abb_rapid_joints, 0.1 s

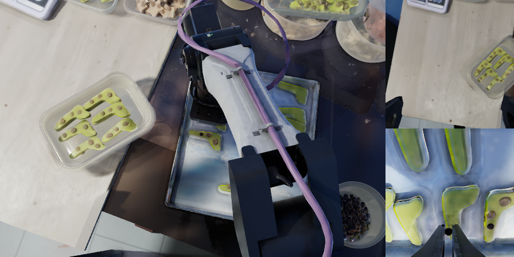R joints 26 133 101 -59 0 116, 395 -60 39, 0 -1 -100, -100 0 0, 6. L joints 13 75 91 -78 5 11, 278 300 328, 47 2 -88, 2 -100 -1, 90. Camera 156 -74 756, 26 6 -96, 21 -98 0
T_ROB_R: MoveAbsJ [25.8,132.5,101.5,-59.1,0.4,116.1], vmax, fine, tool0;
T_ROB_R: g_MoveTo 6.3;
T_ROB_L: MoveAbsJ [13.5,74.8,90.5,-78.1,5.3,10.9], vmax, fine, tool0;
T_ROB_L: g_MoveTo 89.6;

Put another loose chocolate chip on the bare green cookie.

T_ROB_R: MoveAbsJ [26.4,132.8,101.9,-59.7,0.1,116.6], vmax, fine, tool0;
T_ROB_R: g_MoveTo 2.8;
